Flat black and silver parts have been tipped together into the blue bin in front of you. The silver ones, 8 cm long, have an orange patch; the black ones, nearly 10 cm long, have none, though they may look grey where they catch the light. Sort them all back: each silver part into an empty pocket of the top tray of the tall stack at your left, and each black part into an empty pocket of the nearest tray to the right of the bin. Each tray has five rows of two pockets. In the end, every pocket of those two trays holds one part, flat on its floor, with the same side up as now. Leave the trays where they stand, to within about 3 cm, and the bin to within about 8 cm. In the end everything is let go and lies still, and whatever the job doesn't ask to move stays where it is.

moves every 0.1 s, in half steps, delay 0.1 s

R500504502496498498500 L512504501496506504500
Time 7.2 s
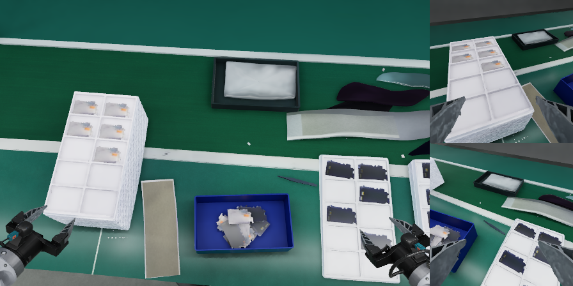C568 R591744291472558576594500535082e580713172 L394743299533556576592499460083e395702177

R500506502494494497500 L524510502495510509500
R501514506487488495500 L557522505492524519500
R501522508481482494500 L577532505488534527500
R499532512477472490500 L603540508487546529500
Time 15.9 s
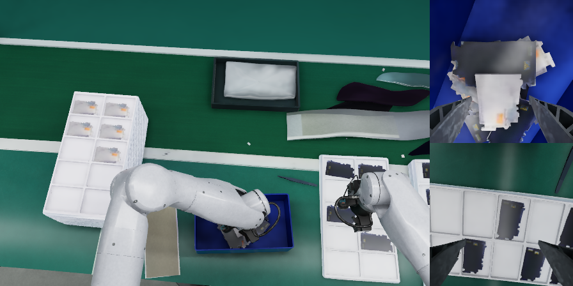C568 R592788308500600500498500600082e610701236 L514814303501600499453501589067e453699302

hold
hold
hold
hold
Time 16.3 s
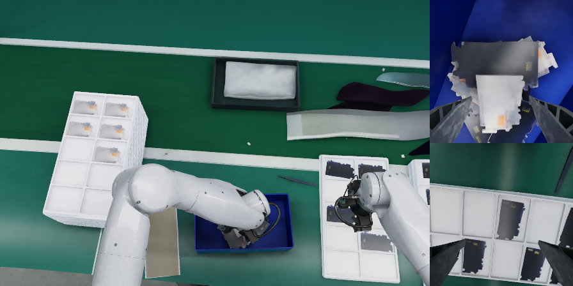C568 R592788308500600500498500600082e610701236 L514814303500600500454500589067e454698302

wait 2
L500500498500500500475
L500500498500500500475
L500500498500500500486
L500500498500500500493
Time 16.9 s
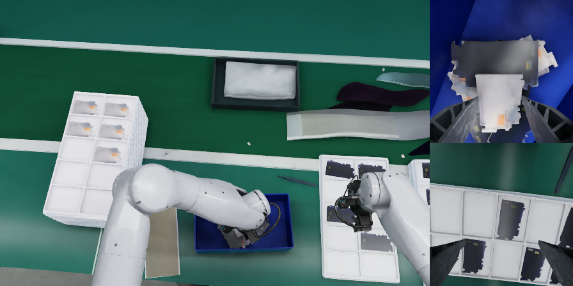C568 R592788308500600500498500600082e610701236 L514814303500600500454501589050e454698302

L500500500500500500493
L500500500500500500493
hold
L500492500
L500486500
L498472502
L494460505500498500490
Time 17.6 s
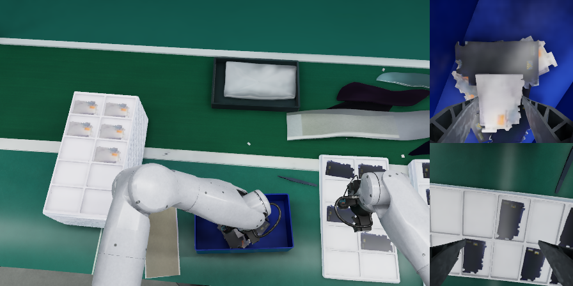C568 R592788308500600500498500600082e610701236 L514811303500600499454501589050e453695302

L479438512502488500490e480442498
L464422519502480502490e465426495
L433414538502464502490
L414412544502452502490
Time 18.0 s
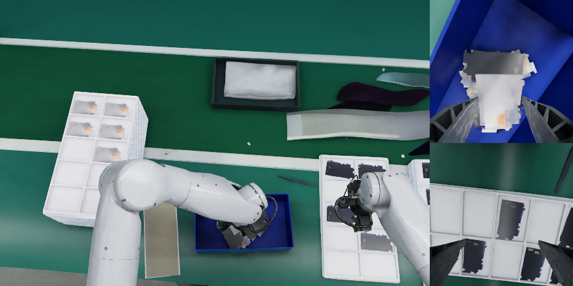C568 R592788308500600500498500600082e610701236 L506797305499600499441500580050e445684301

L395418554504442502490
L389424555504438502490
L379434555504434502490
L377438558504432502490
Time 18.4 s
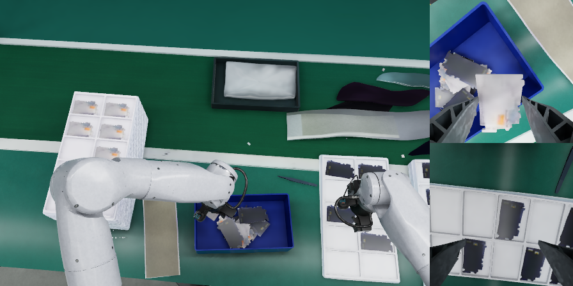C568 R592788308500600500498500600082e610701236 L484782315498600500412498547050e427671295

L373446556504430502490
L373448558506430501490e405486453
L373456556504430502490e411498454
L375460558504428500490
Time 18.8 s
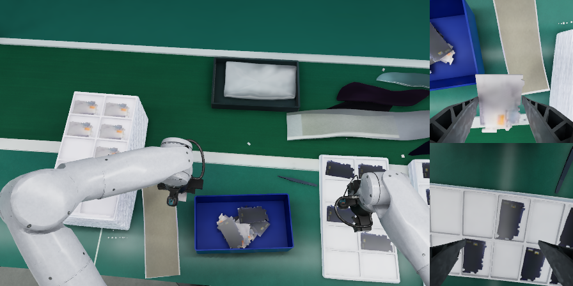C568 R592788308500600500498500600082e610701236 L458772325495600500400495499050e410666286

L369462560506426501490
L367466559506426501490
L367472559508426501490
L367476559508426501490
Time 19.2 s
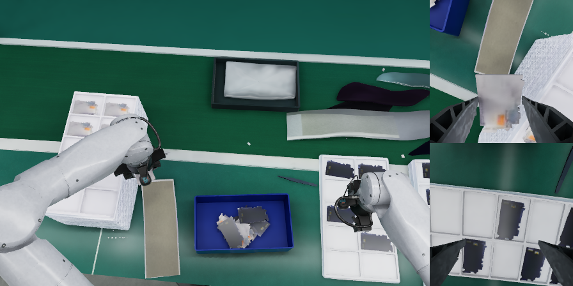C568 R592788308500600500498500600082e610701236 L432766337493600501415495448050e399667279

L365482557506426501490e464528483
L363488557508426501490e471532493
L368502554508426499490
L368510552506428501490
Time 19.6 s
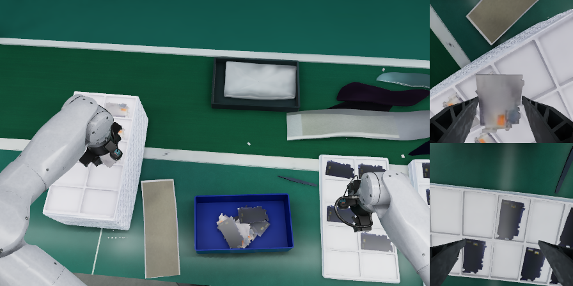C568 R592788308500600500498500600082e610701236 L406763349492600503453498412050e394672278

L384530545506438501490
L399544538504446502490
L438550522502468502490
L469546511502486502490
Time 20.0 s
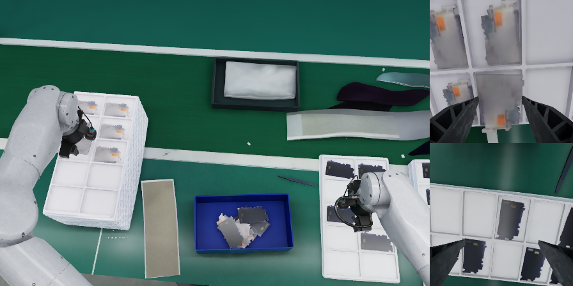C568 R592788308500600500498500600082e610701236 L386770356490599502488501401050e394678281

L492528505
L496510502
hold
hold
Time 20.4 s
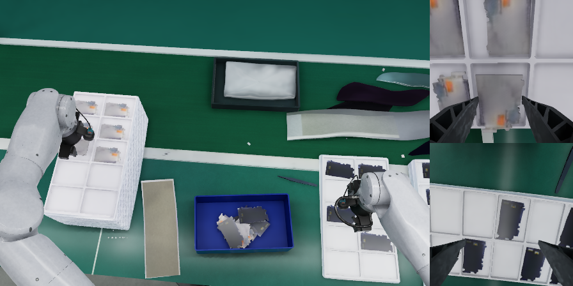C568 R592788308500600500498500600082e610701236 L385773357490599503490502401050e395681283

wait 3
L500508500
L498516498498498500490
L498522498
L498524498
L500520498
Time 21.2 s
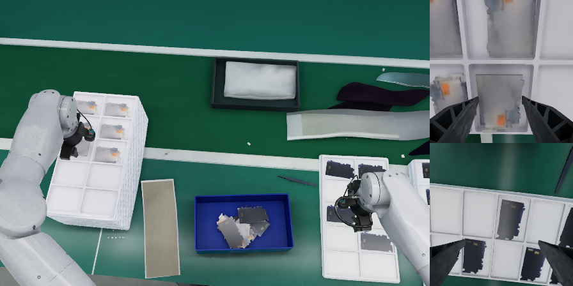C568 R592788308500600500498500600082e610701236 L385776357490599502491501400050e395682284

L500514498
L500508500
hold
hold
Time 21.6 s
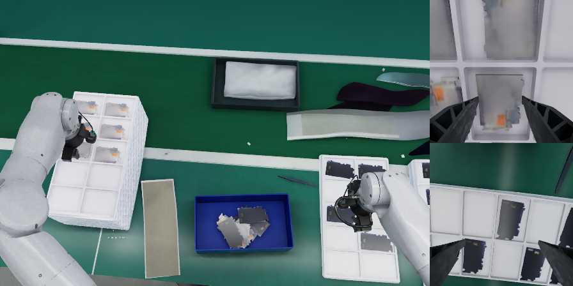C568 R592788308500600500498500600082e610701236 L385779356490599502490501400050e396684285

hold
hold
R486500499500504500500 L500500500500500500514
R474502498500510498500 L500498500500500500507
R439504496502518496500 L500492500
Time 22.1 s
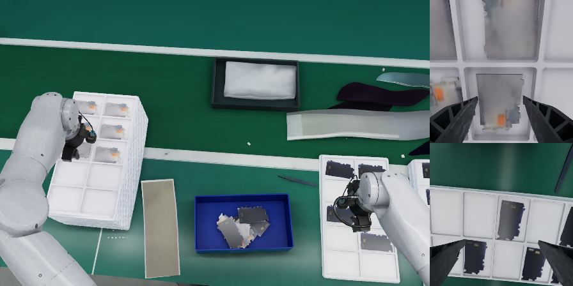C568 R591788307501600500502500600082e610702237 L385779356490599502490501400058e396683284

R413508494502526496500 L500488500
R388512488504532496500 L502478496
R376514487505536493500 L505470491
R368516484502532500500 L521468472500498498500
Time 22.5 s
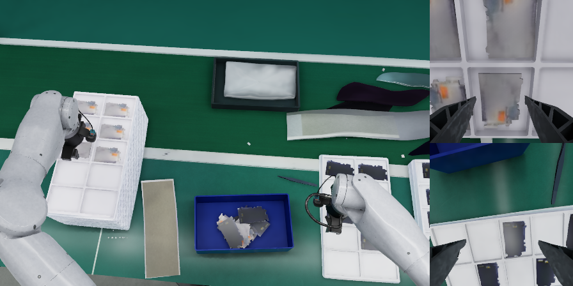C568 R571789306507600503529495595082e609701243 L386775356490599502490501400057e395682283

R415510490502518496500 L518482474
R419504495505526487500e429340639 L527484465
R408498501510544479488e406358659 L549480439500496498500
R393504494511560471488e372378679 L573476419499496494500
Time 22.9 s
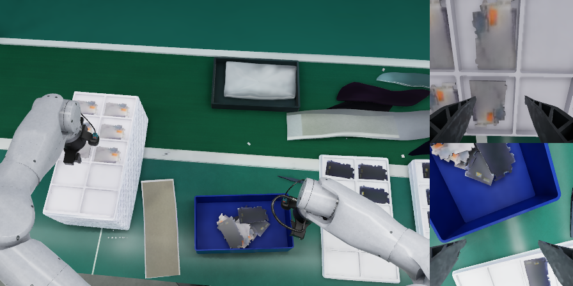C568 R549793305498600503538498593078e604696257 L392771348490600502493501400057e391677276

R380516479511574465493e330392699 L582478410499496492511
R366526466508586457500e289412711 L586482406499496492511
R363538456507598451500e256442708 L590484405499496494507
R362550447507604443500e231476696 L590486405501496494500
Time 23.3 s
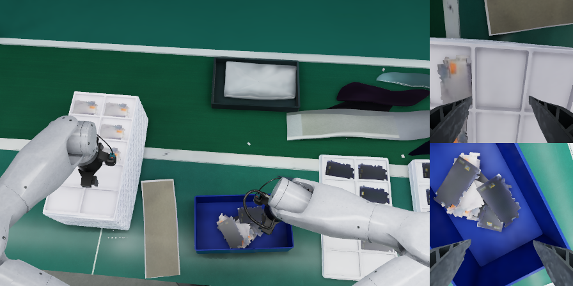C568 R526793307491599508553498585071e590688275 L409768329494600500498500400067e384674265

R377564435506604439500e229512674 L588488405501498492500e469516451
R386572422502596440500e236548645 L584490408499498492500
R418572413499576446500e279564605 L575490419499498494500
R442564415496550458500e336570568 L566492432499498494500
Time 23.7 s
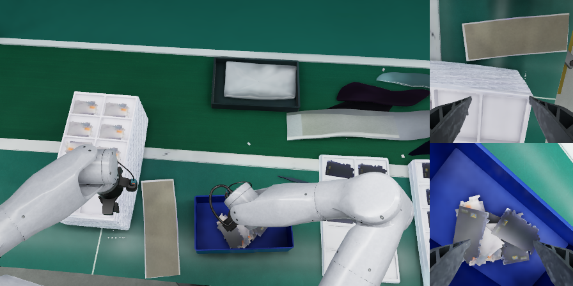C568 R509801305513599512583483552071e567688293 L425766311498600500502500400067e379675258

R462538439496518478500e410552530 L548494451
R480514478 L529496469
R494502499 L515498487
L506498495
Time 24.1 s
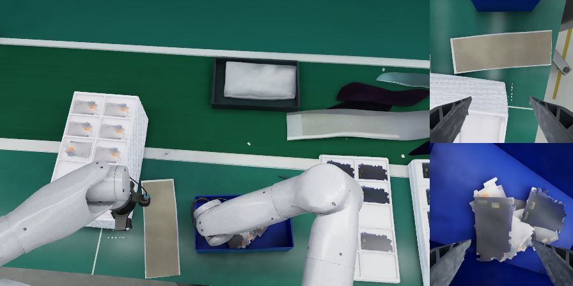C568 R505806297523597508585476546071e552695299 L432765304500600500502500400067e378676256

hold
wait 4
R500512502500500504500
R498526502499500506500
R504536498498502504500
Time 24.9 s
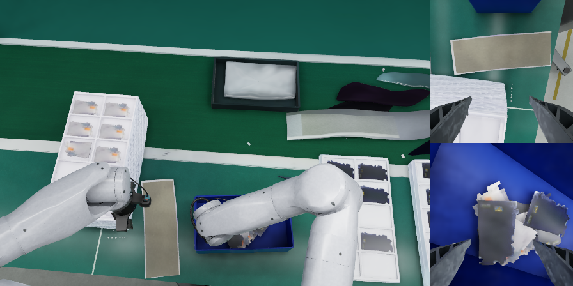C568 R503808298520597509586478547071e552696299 L432765304500600500502500400067e378676256

R504540496498502504500
R503532494
R506524495
R504514500
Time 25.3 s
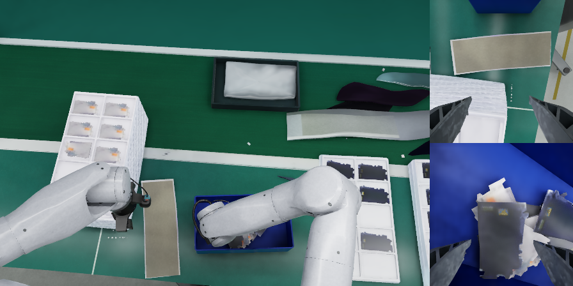C568 R504814298518598508587480546071e553701299 L432765304500600500502500400067e378676256

R502508498
R502504498500500500474
R502502498500500500475
R502502498500500498485
